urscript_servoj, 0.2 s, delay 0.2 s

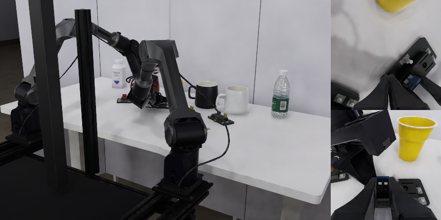R joints 53 133 -75 49 -45 -31, 417 91 32, 88 34 -33, 36 -93 0, 16. L joints -14 124 -94 -23 56 14, 435 125 19, 7 -36 -93, -32 -89 32, 0. Camera -826 -796 500, 79 53 -32, 56 -83 0
servoj([0.9305, 2.3235, -1.3172, 0.8623, -0.7899, -0.5457]) # right
rq_move(214) # right
servoj([-0.2498, 2.1722, -1.6366, -0.4008, 0.9783, 0.2501]) # left
rq_move(255) # left

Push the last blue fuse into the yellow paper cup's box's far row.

servoj([0.9292, 2.3447, -1.3133, 0.8242, -0.8190, -0.5030]) # right
rq_move(255) # right
servoj([-0.2503, 2.2105, -1.6169, -0.3814, 0.9794, 0.2483]) # left
